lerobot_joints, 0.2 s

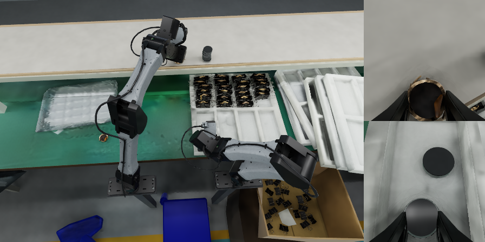R joints 55 64 16 -16 34 47, 197 -114 35, 67 -1 -74, -1 -100 1, 33. L joints -25 117 129 -58 0 0, 484 1 296, 62 -29 -73, -43 -90 0, 41. Camera -190 24 918, 48 -3 -88, -6 -100 0
{"right_j1.pos": 54.7, "right_j2.pos": 63.9, "right_j3.pos": 16.2, "right_j4.pos": -15.6, "right_j5.pos": 33.7, "right_j6.pos": 46.5, "right_grip.pos": 34, "left_j1.pos": -25.3, "left_j2.pos": 117.5, "left_j3.pos": 128.8, "left_j4.pos": -58.1, "left_j5.pos": 0.2, "left_j6.pos": 0.0, "left_grip.pos": 42}

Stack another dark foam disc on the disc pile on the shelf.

{"right_j1.pos": 54.9, "right_j2.pos": 63.6, "right_j3.pos": 16.1, "right_j4.pos": -15.7, "right_j5.pos": 34.2, "right_j6.pos": 47.0, "right_grip.pos": 30, "left_j1.pos": -25.3, "left_j2.pos": 117.1, "left_j3.pos": 128.1, "left_j4.pos": -58.0, "left_j5.pos": 0.2, "left_j6.pos": 0.0, "left_grip.pos": 54}
